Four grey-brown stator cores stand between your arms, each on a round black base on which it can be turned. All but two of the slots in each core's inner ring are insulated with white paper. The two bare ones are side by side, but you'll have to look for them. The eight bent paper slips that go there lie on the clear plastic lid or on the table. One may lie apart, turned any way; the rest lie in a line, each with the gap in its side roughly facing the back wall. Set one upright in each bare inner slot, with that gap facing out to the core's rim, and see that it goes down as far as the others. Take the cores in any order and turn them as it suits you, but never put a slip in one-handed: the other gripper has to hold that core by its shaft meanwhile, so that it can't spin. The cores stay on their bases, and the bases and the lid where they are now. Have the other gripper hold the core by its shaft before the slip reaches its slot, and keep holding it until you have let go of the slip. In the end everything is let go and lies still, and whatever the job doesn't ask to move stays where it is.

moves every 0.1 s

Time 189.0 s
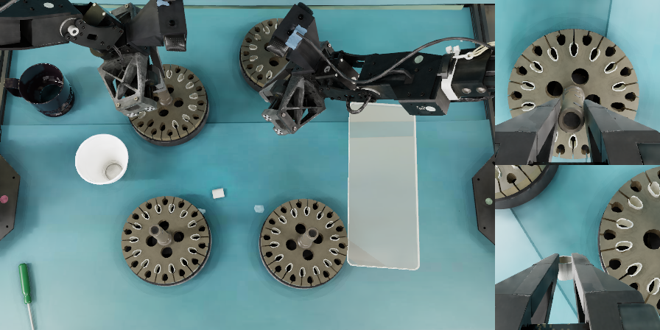C574 R511679333436573525550514586008 L475671334541591506515500401016

R452486488508488512493
R454486489508489512493
R454486488507488513493
R451484487508488514493
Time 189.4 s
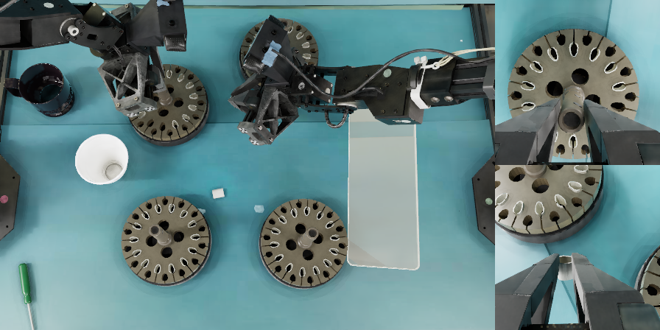C574 R498679330426564522538511592008 L475671334541591506515500401016

R456485488508488513493
R455484486508489514493
R453484486508488515493
R461485487506490513493
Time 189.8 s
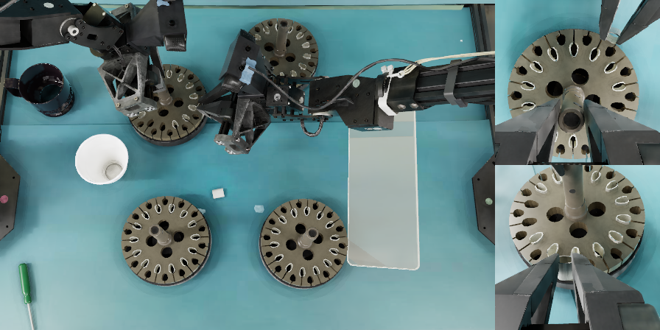C574 R486679327417553517524507597008 L475671334541591506515500401016

R463484488506490514493
R465484489506490515493
R467483489506491514493
R471484489505492513493
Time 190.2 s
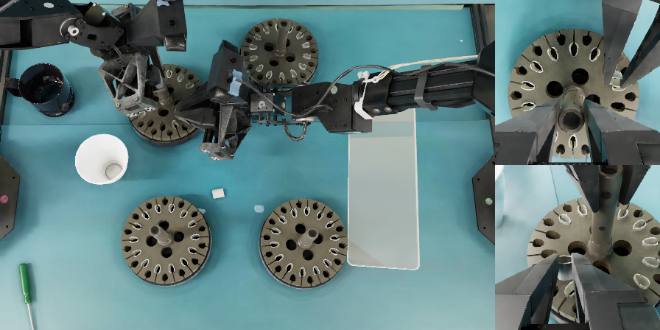C574 R477680324410542511514504599008 L475671334541591506515500401016

R474485490505493511493
R479484491504494510493
R484486493502496507493
R489489495501498506493
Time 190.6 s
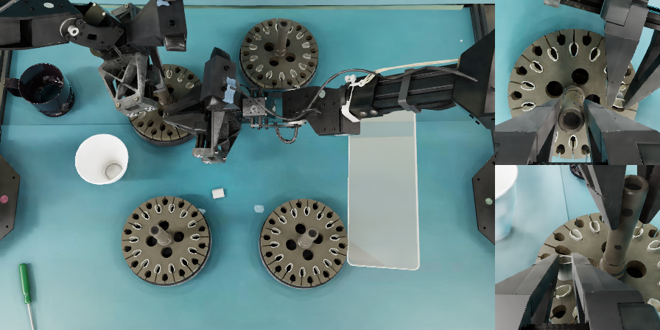C574 R473681323408537508509501600008 L475671334541591506515500401016

R490491495501499505493
R490490495501499505493
R491491496501499505493
R491491495501498505493
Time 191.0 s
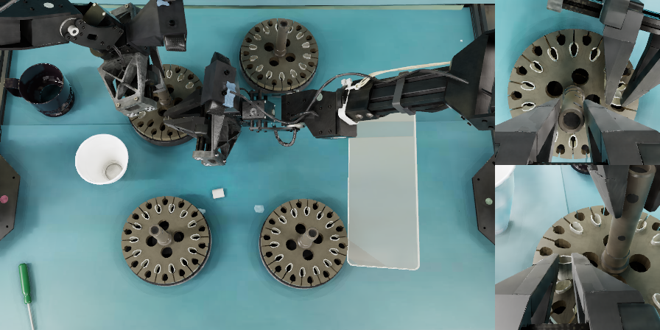C574 R473683323407537508509501600008 L475671334541591506515500401016

R491488496501499505493
R492489496500499504493
R492488496500499504493
R493488496500499503493
R493487496500499503493
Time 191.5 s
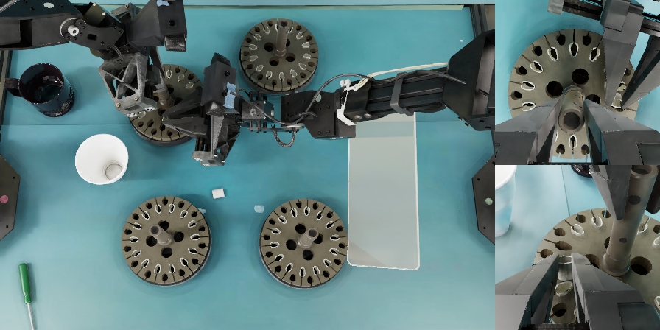C574 R472683323407536508509501600008 L475671334541591506515500401016

R493488496501499503493
R494489497500499503493
R495491498
R497492499
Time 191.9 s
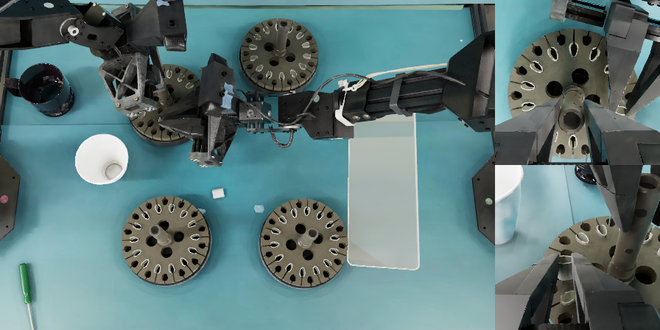C574 R471682322406534507508501600008 L475671334541591506515500401016

R498494501
R499495501
R499496500
R500497501
R500498500
R500498500
R500498501
R499497500
R500498500
R500498500
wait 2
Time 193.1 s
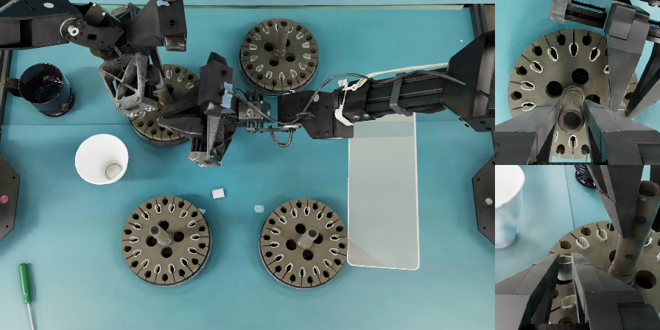C574 R471681322406533507508501600008 L475671334541591506515500401016

hold
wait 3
R500502499
R499505497
R499506498
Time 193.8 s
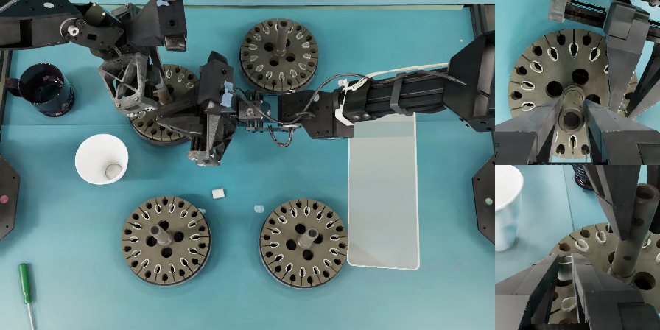C574 R470680322406533508509502600008 L475671334541591506515500401016

R500509497
R500510498
R500511498
R500513498
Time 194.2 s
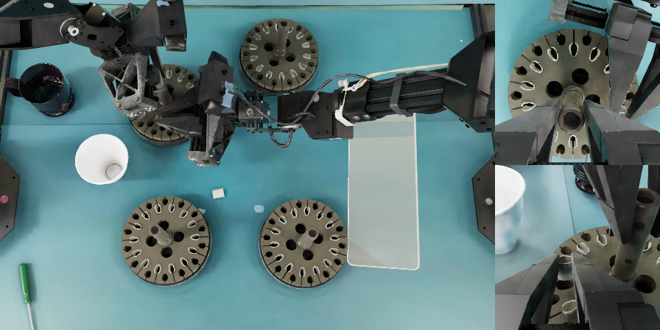C574 R470680322405532508509502600008 L475671334541591506515500401016

R500514498
R501514498
R500512498
R500512498
R501511499
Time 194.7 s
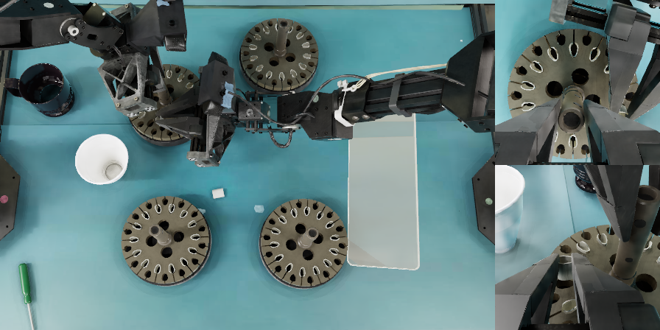C574 R470680322406532508509502600008 L475671334541591506515500401016

R501511498
R500509498
R500506498
R500503499
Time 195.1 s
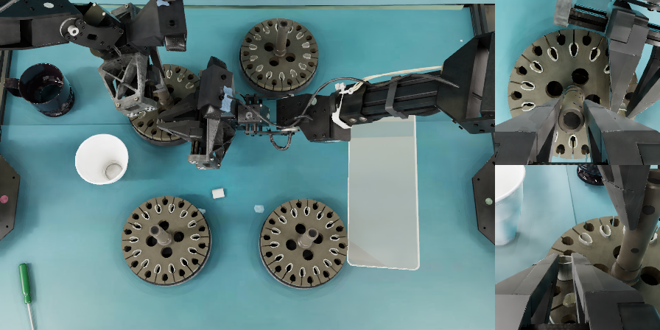C574 R470683321406533507508501600008 L475671334541591506515500401016

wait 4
R500501500
R500503501
hold
hold
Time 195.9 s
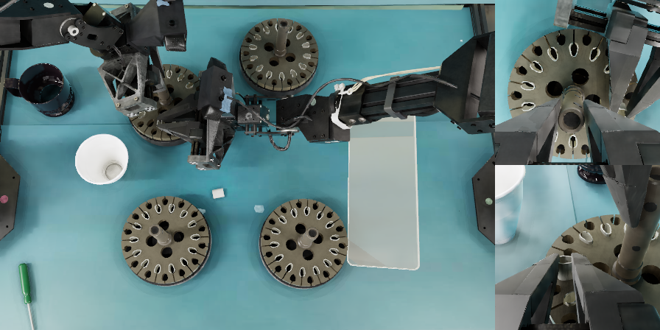C574 R470683321406533507508501600008 L475671334541591506515500401016

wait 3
R499501501
R500502501
R500502501
R499501500
hold
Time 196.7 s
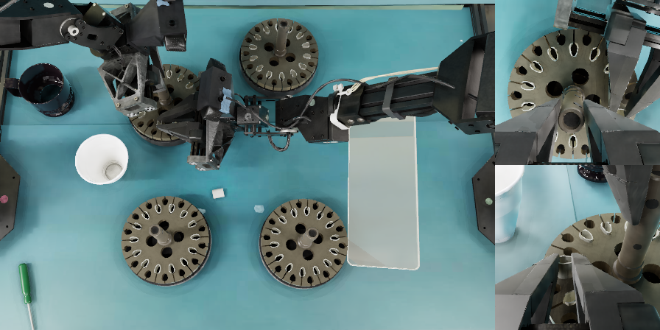C574 R470684321406533507508501600008 L475671334541591506515500401016

R500501500
hold
R500501500
R500502500
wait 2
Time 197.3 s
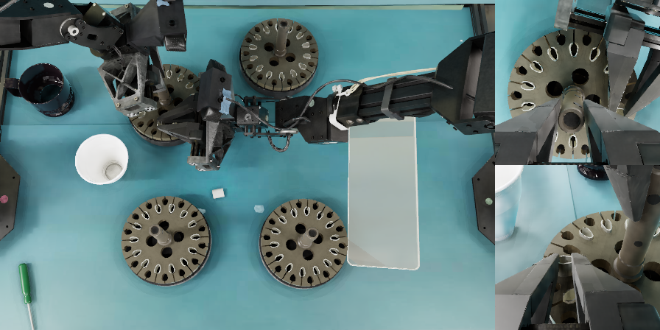C574 R470685321406533507508501600008 L475671334541591506515500401016

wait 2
R500500500501500500514
R500499500501500501514
R500499500500500501511
hold
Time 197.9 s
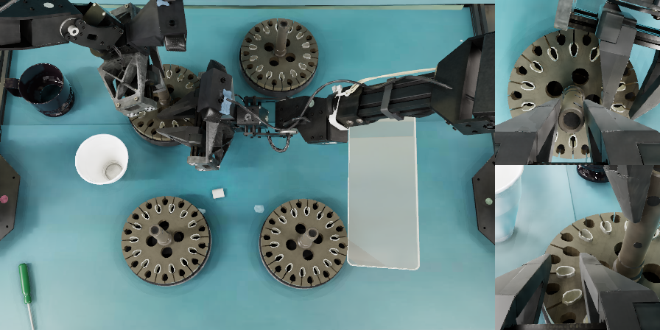C574 R470684321406533508508501600020 L475671334541591506515500401016

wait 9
R501502500
hold
R504499499495503498506
R506498499490505496506
R508494498486507495500
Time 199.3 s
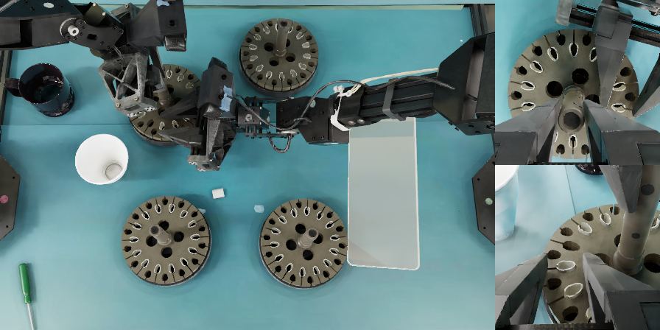C574 R471685321407536508512508599026 L475671334541591506515500401016

R510492497483509495500
R512492495482510494500 L500500501500492500490
R511491495482510494500 L500500502500484500490
R510490493483510495500 L499500502500480500490
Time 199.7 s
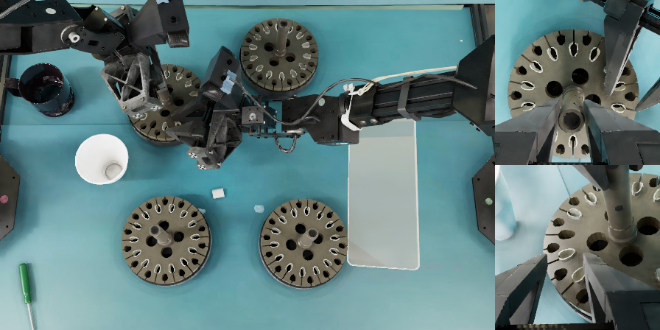C574 R475684321411545511526529592026 L475671334540591511527500404016

R510489493483510495500 L499500502501479500490
R510489492483510496500 L499500502501479500490
R509488492483511496500 L499500502501479500490
R508489492484511496500 L499500501501488500490
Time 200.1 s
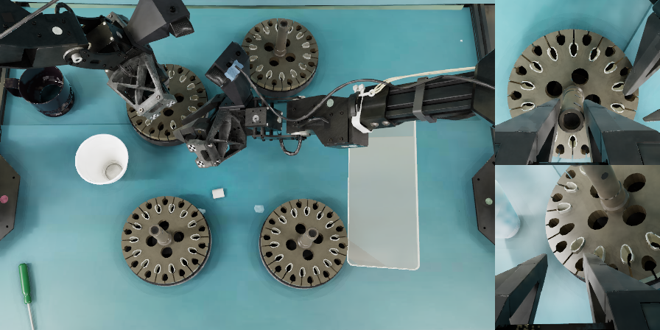C574 R479684319416553513541546579026 L474671335535591521552500414016

R508488492484511496500 L500500500501496500490
R509489492484511496500
R509489492484512496500
R508490491485511496500
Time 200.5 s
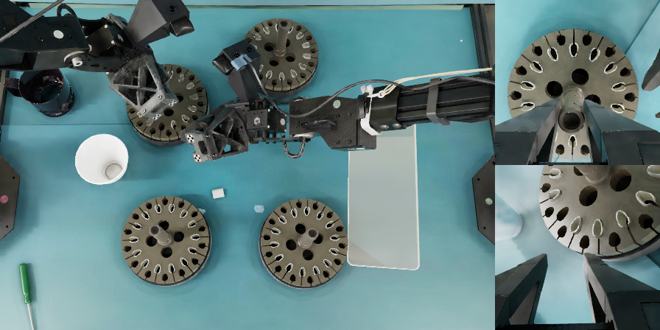C574 R482682317422561514556559559026 L474671335535591522554500416016

R507491489484512496500
R507491490485512497500
R507491490485512496500
R507491490485512496500
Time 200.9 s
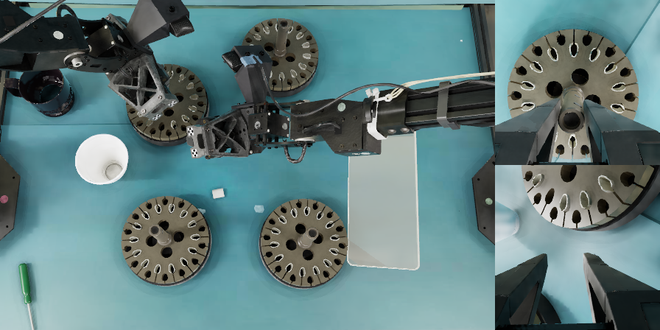C574 R486683314428568514567564536026 L474671335535591522554500416016

R506491490484513496500
R504489489485513497500
R503489489485514497500
R501488489487513497500
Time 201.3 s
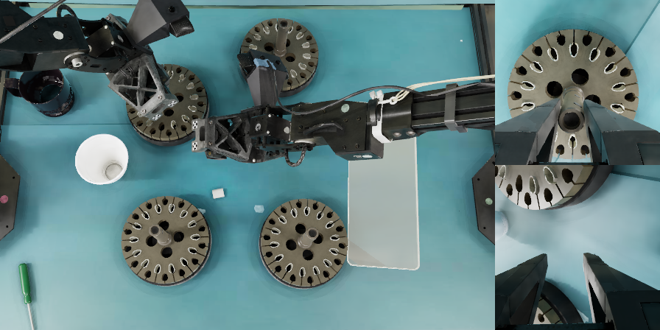C574 R489684311436575512576564508026 L474671335535591522554500416016

R500487490487513497500
R500488491488514497500
R501488491487514497500
R501488490488514497500
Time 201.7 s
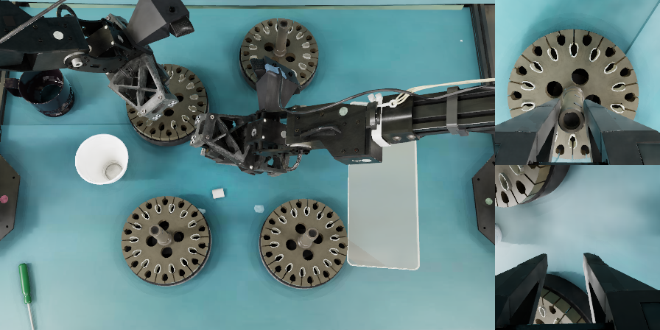C574 R492684308443581511580558482026 L474671335535591522554500416016

R500488490488515497500
R499489490489515497500
R499490490489514496500
R500492491489514496500
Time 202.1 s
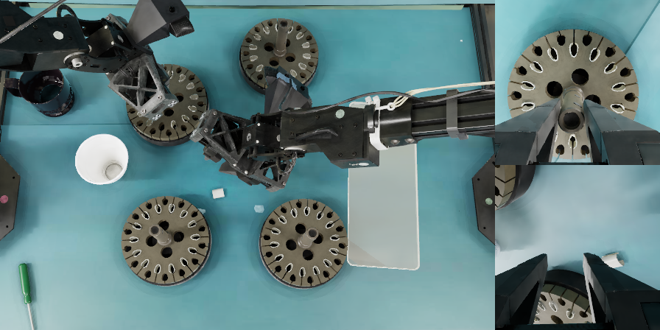C574 R493683305450586509576548458026 L474671335535591522554500416016

R500493491489515496500
R500495491489516495500
R500498490490516494500
R500501490490516493500
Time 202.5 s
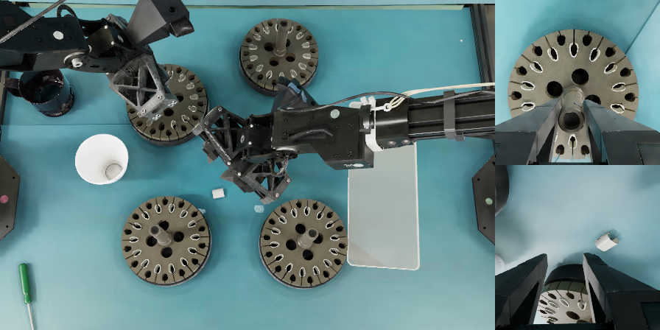C574 R495683302458590507567536435026 L474671335535591522554500416016

R501501491490516493500
R501502492490516493500
R501502493491516492500
R500502492491516492500
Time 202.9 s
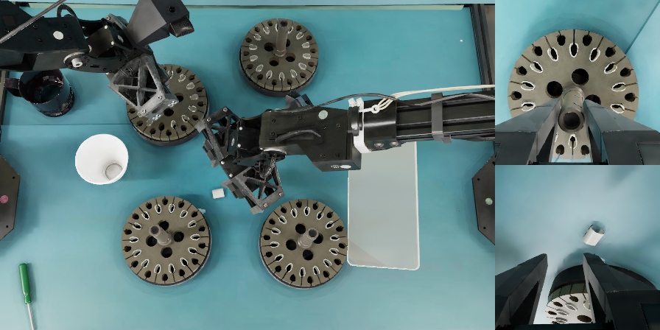C574 R496684300467594504553522418026 L474671335535591522554500416016

R500503492492517492500
R500503493492517492500
R500503493492517492500
R500503494493517492500
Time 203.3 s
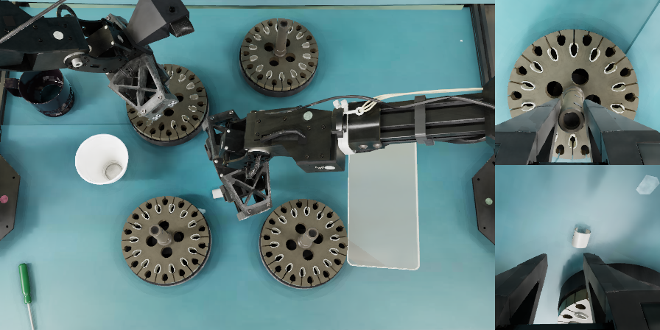C574 R497686298477597500534509406026 L474671335535591522554500416016

R500504495493517491500
R500504495495512493500
R500505495497507495500
R500505496498505496500
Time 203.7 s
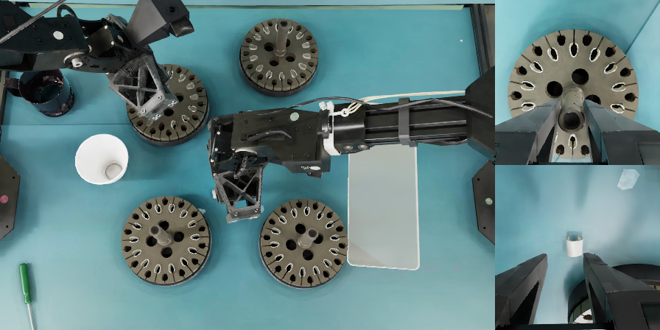C574 R497688297484599498520501402026 L474671335535591522554500416016

R499502497499503497500
R499500497
R498498497
R498498498
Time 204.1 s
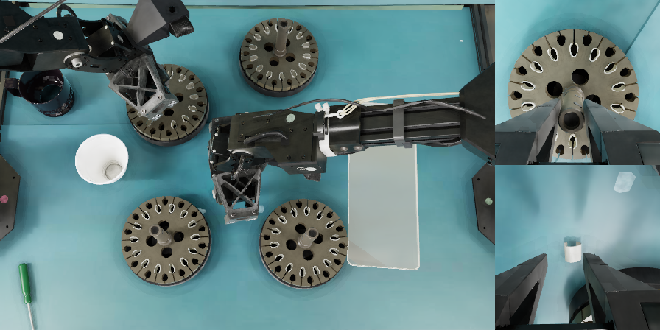C574 R498689297486599498518500402026 L474671335535591522554500416016

R498498498
R498497498
R499498498
R499498498
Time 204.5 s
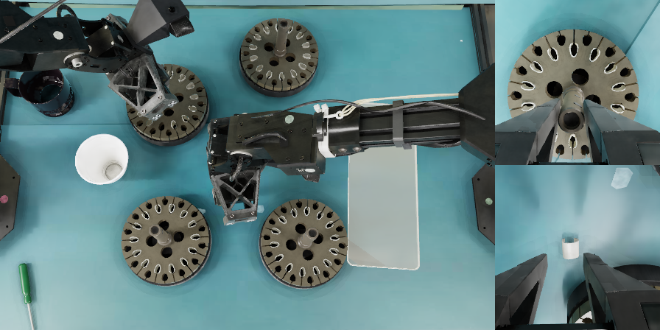C574 R497689296486599498518500402026 L474671335535591522554500416016

hold
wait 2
R498504498
R496509496500499500500
R496513496
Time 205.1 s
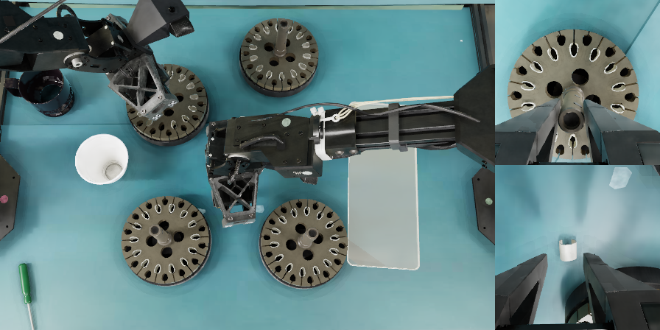C574 R497691295487599497519500402026 L474671335535591522554500416016

R498512498
R499511500
R500506501
R501507501
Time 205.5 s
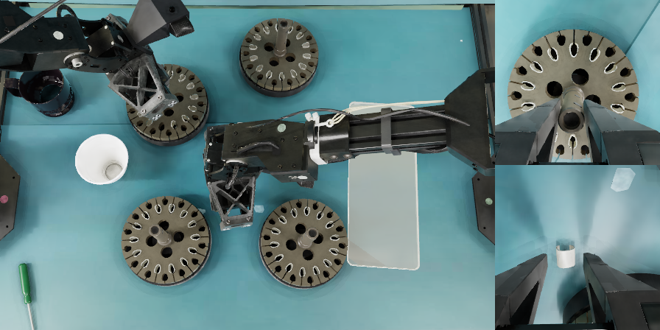C574 R496693295486599498519500402026 L474671335535591522554500416016

R501508501
R502511500
R503512501
R504509500
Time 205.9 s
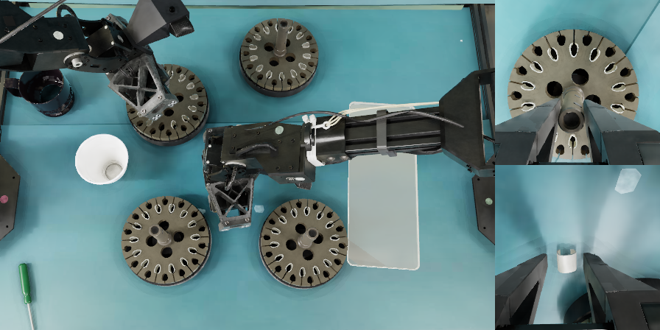C574 R495695295485599498519500402026 L474671335535591522554500416016

R505506500
R505506500
R505505501
R506505501
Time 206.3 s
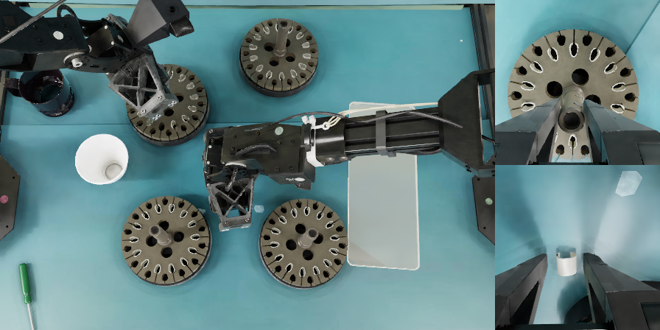C574 R495696295486599498519500402026 L474671335535591522554500416016

R504503500
R503502501
R502502500
R503502501
R503502500
R503502500
R503502500500500500474
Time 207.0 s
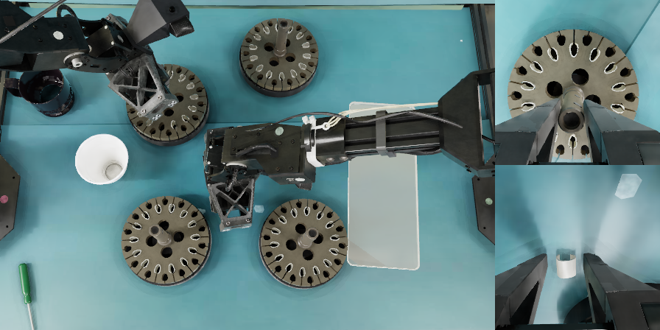C574 R495696295486599498519500402020 L474671335535591522554500416016

R503502500500500500474
R502502501500500500487
R502501499500499499494
R503501500500499499494
R503501501500500499493
R503501501
R503501501
R502501501
R502501501
R502501501
R502501501
R502501501
R502501501
R503502500
R502501501
R501499501501495502493
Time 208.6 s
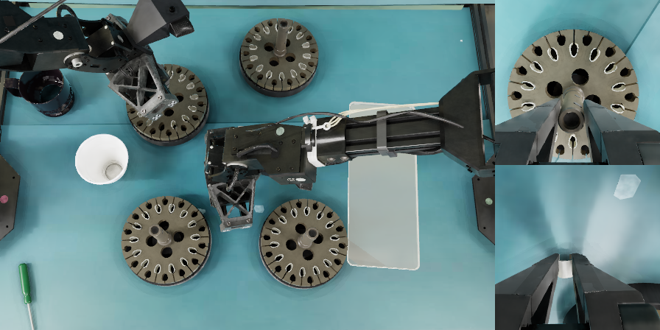C574 R496696295485599497520500402008 L474671335535591522554500416016

R501497501503490504493
R500493502505485506493
R498492503506482508493
R497490504507480509493
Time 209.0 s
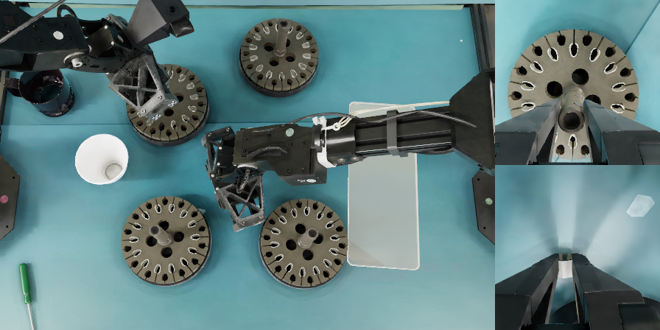C574 R497696295480598499538507408008 L474671335535591522554500416016

R495487504508480510493
R494484505509481510493
R493482505509481511493
R492480505509481511493
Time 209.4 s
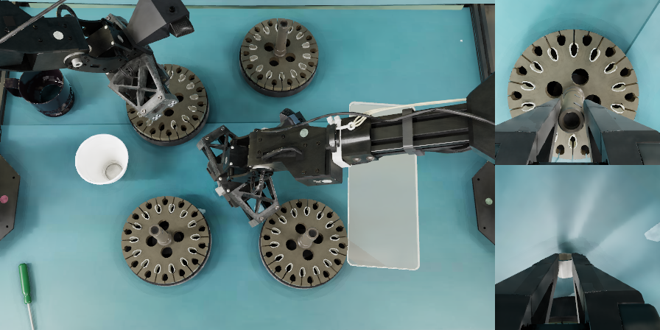C574 R497695297472596503559519422008 L474671335535591522554500416016

R492481506509481511493
R491480507510481511493
R491479508511481512493
R491480509511482511493
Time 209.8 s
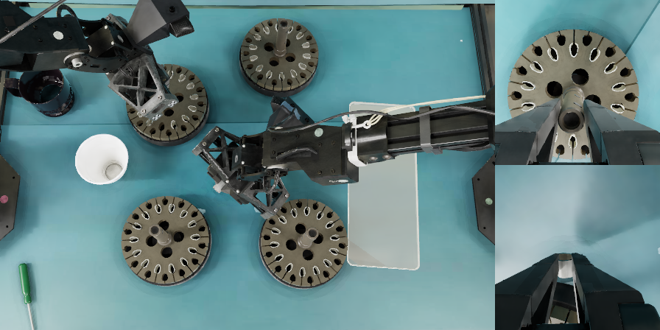C574 R495691298462592505574534442008 L474671335535591522554500416016

R491480510511482511493
R491480512512483511493
R491479514512483511493
R491480513513483511493
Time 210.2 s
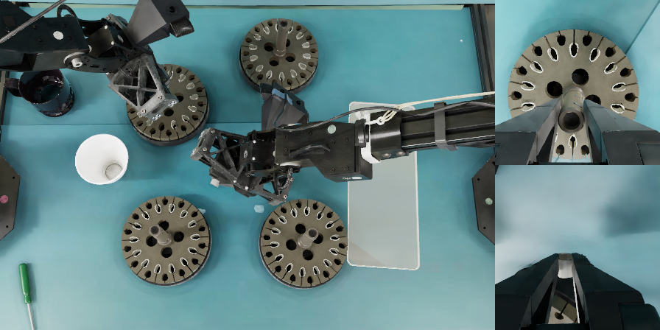C574 R494688300452588507581547466008 L474671335535591522554500416016

R490479514513484511493
R490480514514484511493
R490479514514484511493
R489479514514484510493
